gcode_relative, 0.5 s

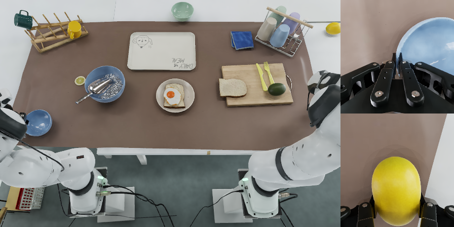R 330 -712 22, -1 0 -100, 13 -99 0, 51. L 254 706 52, 1 -21 -98, -9 -97 21, 6. Camera -195 -18 1129, 42 2 -91, 1 -100 -2

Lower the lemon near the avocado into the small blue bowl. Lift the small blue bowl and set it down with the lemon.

T1 G91 G1 X5.5 Y56.1 Z127.1 A1.3 B-1.8 C5.2 S11.3
T2 G91 G1 X4.6 Y-13.1 Z114.5 A-0.1 B0.1 C-0.1 S0.0
